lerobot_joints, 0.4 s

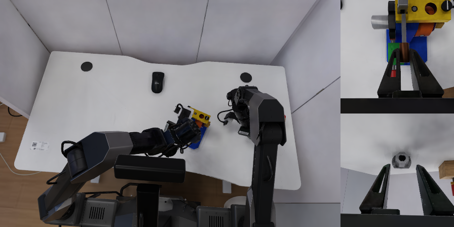R joints 7 140 -99 63 -32 -52, 349 -376 40, -25 -54 -81, 91 -42 0, 38. L joints -62 126 -89 14 30 -30, 311 -71 158, 61 -25 -75, -35 -94 2, 14. Camera 40 -35 947, 37 2 -93, 9 -100 1
{"right_j1.pos": 6.8, "right_j2.pos": 140.2, "right_j3.pos": -99.1, "right_j4.pos": 62.8, "right_j5.pos": -31.9, "right_j6.pos": -51.7, "right_grip.pos": 41, "left_j1.pos": -62.1, "left_j2.pos": 125.7, "left_j3.pos": -88.9, "left_j4.pos": 13.9, "left_j5.pos": 29.6, "left_j6.pos": -29.7, "left_grip.pos": 15}

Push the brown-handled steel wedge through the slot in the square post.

{"right_j1.pos": 6.8, "right_j2.pos": 140.2, "right_j3.pos": -99.1, "right_j4.pos": 62.8, "right_j5.pos": -31.9, "right_j6.pos": -51.7, "right_grip.pos": 40, "left_j1.pos": -61.2, "left_j2.pos": 126.6, "left_j3.pos": -91.1, "left_j4.pos": 15.3, "left_j5.pos": 29.2, "left_j6.pos": -29.2, "left_grip.pos": 0}
